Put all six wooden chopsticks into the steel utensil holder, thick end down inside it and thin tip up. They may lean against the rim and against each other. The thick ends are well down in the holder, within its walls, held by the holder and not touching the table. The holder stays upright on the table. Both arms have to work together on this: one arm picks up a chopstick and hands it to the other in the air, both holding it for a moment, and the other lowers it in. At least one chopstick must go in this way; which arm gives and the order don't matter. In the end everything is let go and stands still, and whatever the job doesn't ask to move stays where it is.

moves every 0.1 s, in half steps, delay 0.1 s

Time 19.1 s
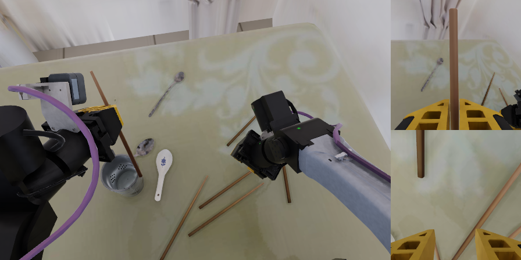C566 R536663296476596511577526441031 L468600302531541586593467483004

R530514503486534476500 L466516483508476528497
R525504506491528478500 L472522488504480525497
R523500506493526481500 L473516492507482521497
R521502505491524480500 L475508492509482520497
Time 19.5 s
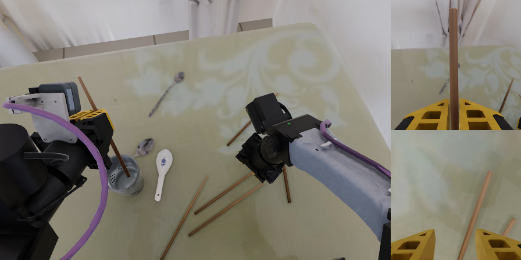C566 R539667295486599506568514428031 L465601300519541589597478490004

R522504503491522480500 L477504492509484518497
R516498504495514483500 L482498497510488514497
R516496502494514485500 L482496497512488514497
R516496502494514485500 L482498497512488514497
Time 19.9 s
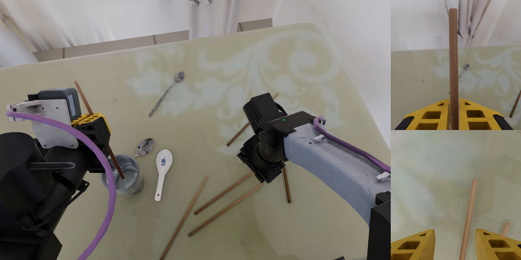C566 R541669295491600502562507422031 L463601299512540591598483495004

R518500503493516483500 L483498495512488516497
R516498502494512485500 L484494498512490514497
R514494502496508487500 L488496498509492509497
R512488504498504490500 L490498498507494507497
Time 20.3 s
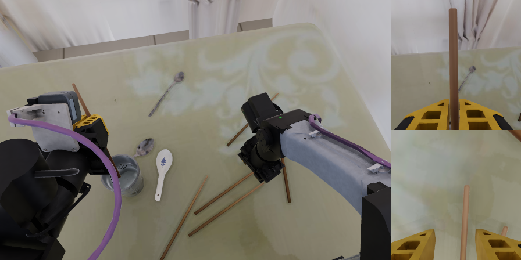C566 R542671295494600499557503418031 L462601299507538592599488497004

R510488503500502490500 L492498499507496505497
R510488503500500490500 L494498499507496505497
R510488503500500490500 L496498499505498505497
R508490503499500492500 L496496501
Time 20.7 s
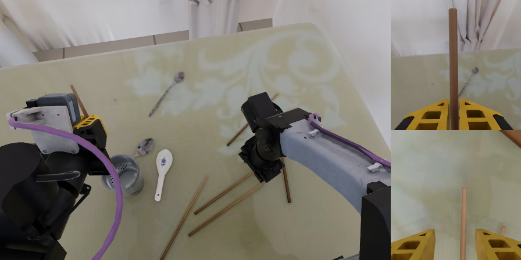C566 R542670296496600500557502418031 L461601299505536593599490498004

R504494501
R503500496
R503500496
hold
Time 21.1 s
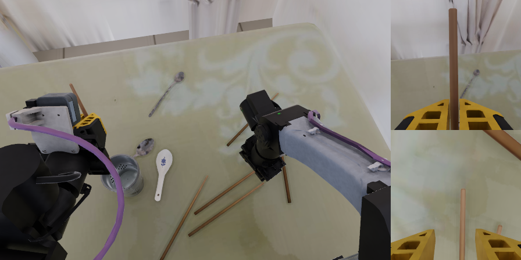C566 R543670295499600499557500418031 L461601299505535593600491498004

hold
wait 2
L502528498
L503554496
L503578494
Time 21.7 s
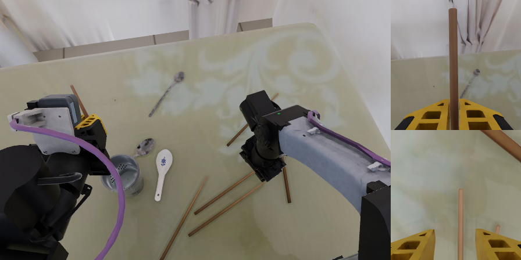C566 R543670295499600499557499418031 L461605298505536593600491498004

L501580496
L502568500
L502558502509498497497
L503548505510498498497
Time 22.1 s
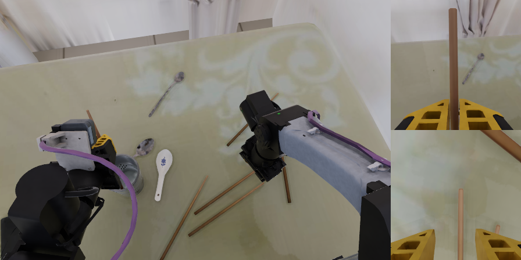C566 R543670295499600499557499418031 L461622297504540592600492499004

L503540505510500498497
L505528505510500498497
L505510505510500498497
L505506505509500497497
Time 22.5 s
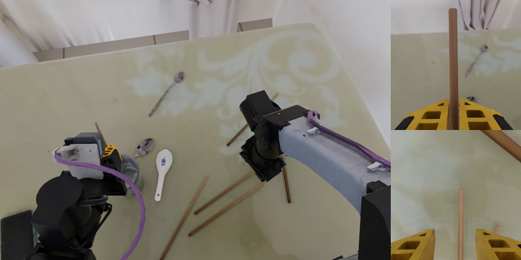C566 R543670295499600499557499418031 L461630296504539592600492499004

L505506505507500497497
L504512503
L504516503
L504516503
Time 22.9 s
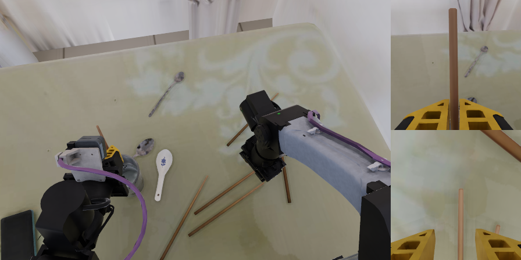C566 R543670295499600499557499418031 L461632296504536593600491499004

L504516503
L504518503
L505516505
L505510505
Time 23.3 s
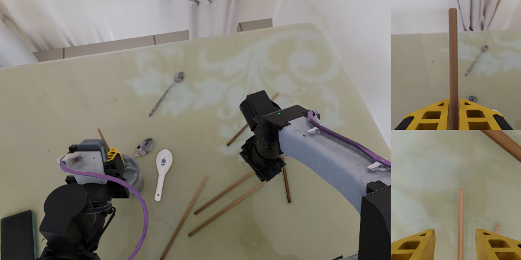C566 R543670295499600499557499418031 L461634296504535594600491499004

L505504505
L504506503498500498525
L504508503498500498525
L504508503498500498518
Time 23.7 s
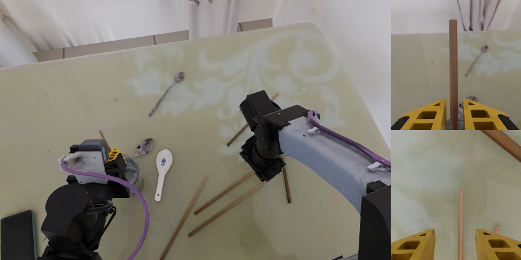C566 R543670295499600499557499418031 L461634296504535594600491499027

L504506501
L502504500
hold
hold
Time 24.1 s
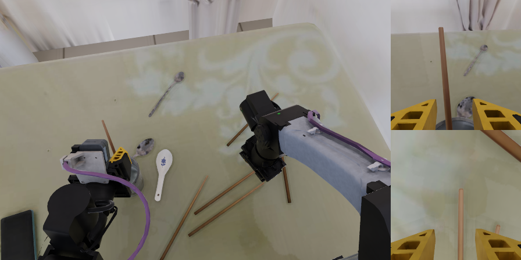C566 R543670295499600499557499418031 L461635297505535593600491499027

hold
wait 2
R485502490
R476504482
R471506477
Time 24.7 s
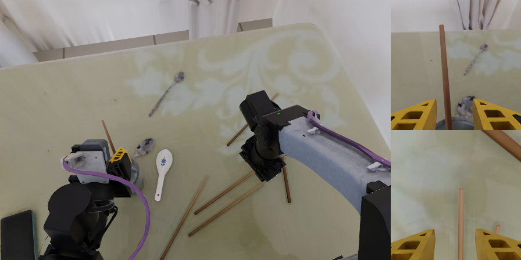C566 R542670295499600499557499418031 L461635297505535593600490499027

R473508476
R483508477
R493514481
R499520482
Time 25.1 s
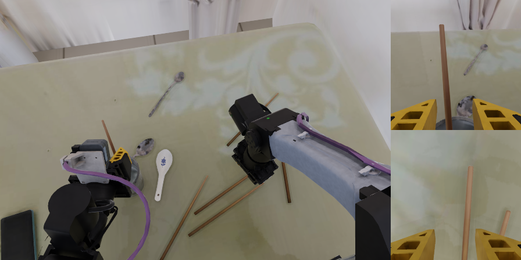C566 R538670294499600499558500419031 L461635297505535593600490499027

R500524484
R500528484
R500528484
R500526484
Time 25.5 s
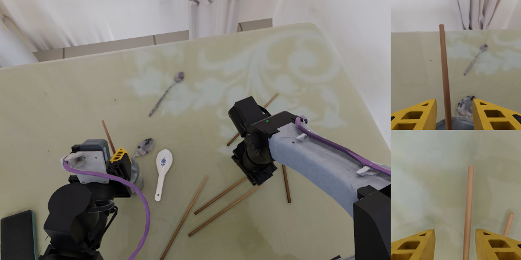C566 R538671294498600501558502418031 L461635297505535593600490499027

R503522482
R503522482
R503522478494502499500
R503520478494500499500
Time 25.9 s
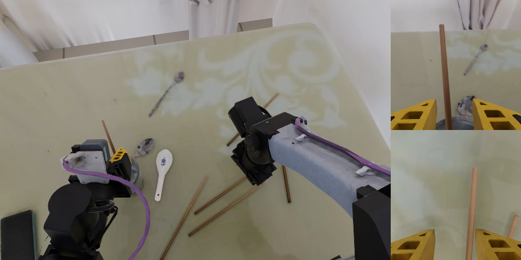C566 R538672294498600502558503418031 L461635297505535593600490499027

R503520478494500497500
R503516482494502497500
R500510490
R499508494
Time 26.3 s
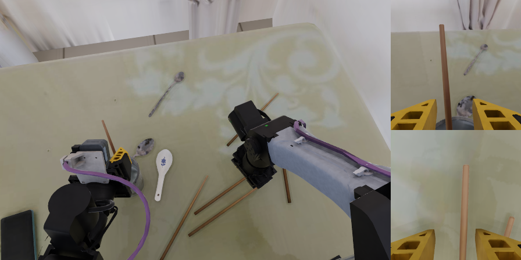C566 R538673293499600501557501418031 L461635297505535593600490499027

R499508494
R499508494498500500469
R499508494498498500469
R501508494498498500487
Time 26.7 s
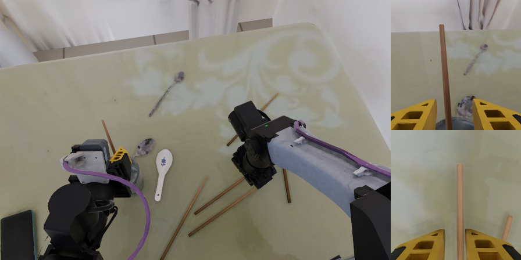C566 R538673292499600501557501418003 L461635297505535593600490499027

R501508494
R501508494
R501508494
R498482498 L500496490
R496456499502496500497 L499492478
R486430502508490499497 L496490471
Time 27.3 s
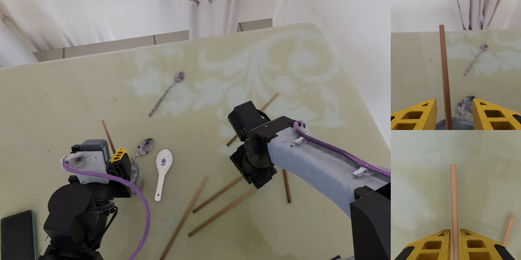C566 R538673292499600500557501418003 L461634296505533594599490499027

R477402505514486500497 L497498469492500501500
R476394510518486501497 L496514473486500502500
R472390512524482500497 L494518473481500503500
R473396506529476496497 L492506472482500501500
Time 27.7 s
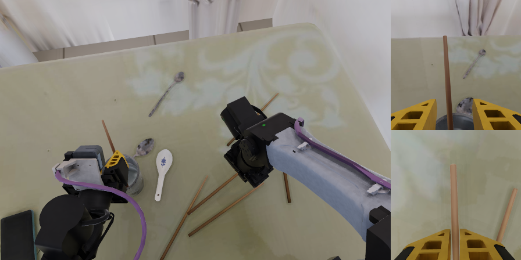C566 R532663293496600507562508422003 L461632293505533594599490499027

R477410505527476494497 L491496476486500502500
R474404508531476493497 L491482478486500502500
R471396516535474493497 L489476480484500500500
R476402514533474493497 L491476482484500500500
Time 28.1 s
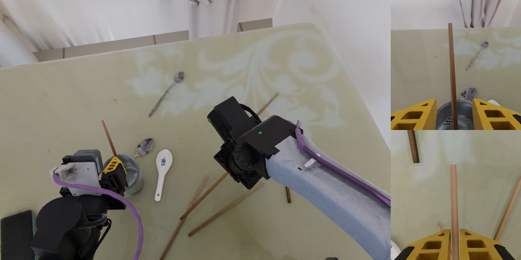C566 R525654292494598517571516431003 L459632290503538592600491501027

R473396516537472494497 L490476484482502501500
R475394516539472494497 L492480485478504501500
R477400517537474494497 L492480487480504499500
R473394518539474496497 L492480489478506501500
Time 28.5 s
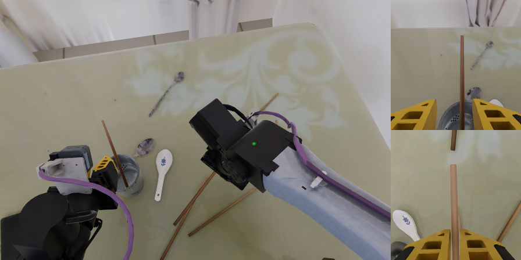C566 R518644292491595529580524445003 L456626289500542591599491505027

R471390520541474496497 L492486489472508500500
R473396518539476496497 L493486491474508500500
R469390517541474496497 L494482489474508500500
R467386519543472497497 L496482487474508500500
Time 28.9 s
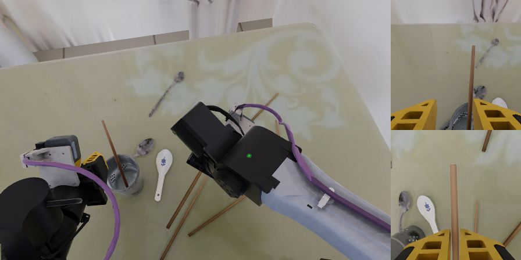C566 R511636293487591539586530459003 L453623290499550586599492506027

R469392519541476496497 L496482487476508498500
R466388521543474498497 L494478487476506498500
R462386523545474499497 L493478483474506498500
R466390523542476500497 L493478483474506498500
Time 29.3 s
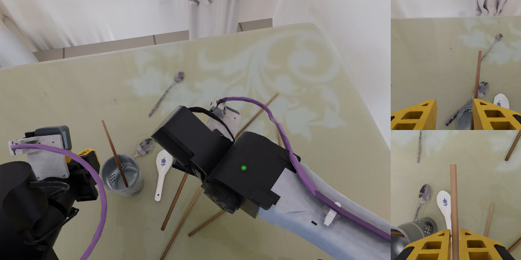C566 R504627293482586548591533475003 L450619290497558582599493508027

R458386524544476501497 L493476483474508498500
R453382527546474503497 L493478481472508498500
R453386527546476503497 L495480479474508498500
R447388530548474505497 L495478479474508496500
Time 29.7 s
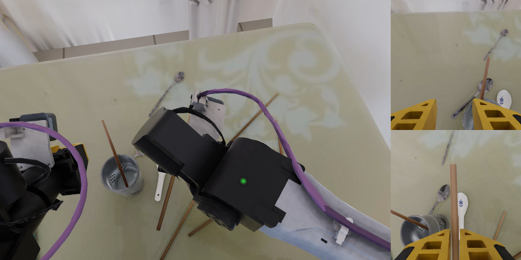C566 R497617292474579555593535493003 L446614291496565576599495510027

R443390532548474503497 L493480477470506495500
R447398530544478505497 L497480477474506496500
R439402531548474505497 L497478477472506496500
R433408530552470506497 L494480473468506495500
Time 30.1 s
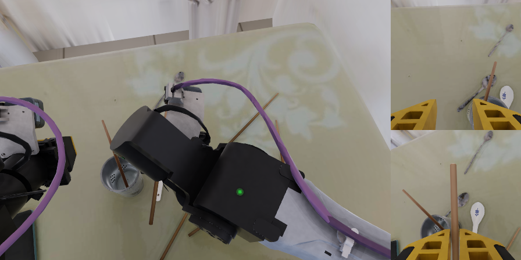C566 R490609293466572561593535511003 L443610291495571570599496510027

R420416530558466507497 L488474474466504495500
R415424529559464509497 L488476474464504495500
R413438529559464509497 L495480469464506495500
R419448528558466507497 L497486467465506493500
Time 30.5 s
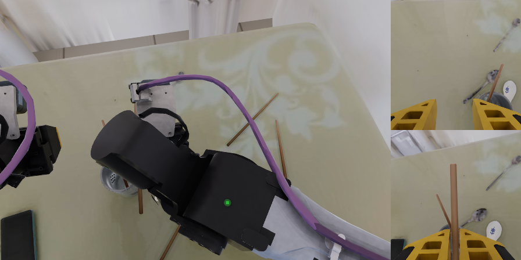C566 R478605295452557566588530538003 L438603293494579561599499512027

R436448524547474509497 L503496466471506493500
R440442519543476511497 L505500464475504492500
R445438516538478514497 L507502467477504492500
R446444512536478514497 L505496470479504493500
